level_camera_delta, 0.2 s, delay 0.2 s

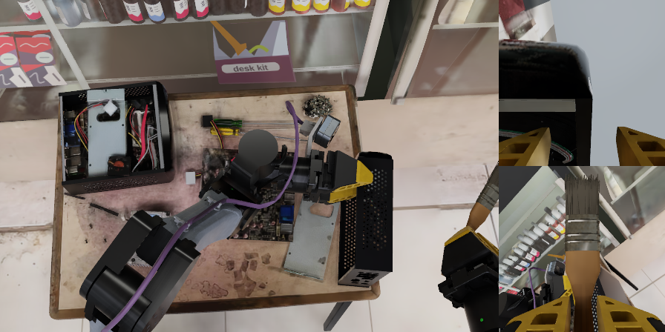R 264 685 145, 4 44 90, 78 55 -30, 13. L 176 878 277, 99 1 -11, 1 -100 1, 41. Camera 1053, 0 95 33, 100 0 0

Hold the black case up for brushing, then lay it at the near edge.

R498494494502502499487 L516495507500497500499
